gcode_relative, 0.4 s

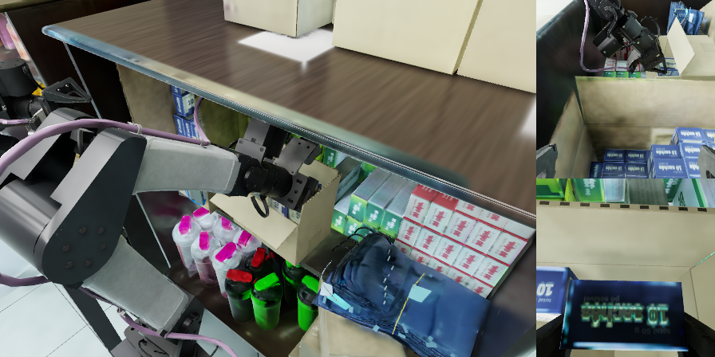R 359 -291 140, 75 -6 -66, -5 -100 4, 62. L 160 100 248, 34 -94 0, -1 0 -100, 88. Camera -81 -580 611, 58 50 -65, 64 -77 -1

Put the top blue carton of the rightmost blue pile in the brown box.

T1 G91 G1 X7.0 Y-0.5 Z-13.9 A0.0 B2.1 C-0.2 S58.3
T2 G91 G1 X0.0 Y0.0 Z0.0 A0.0 B0.0 C0.0 S89.3
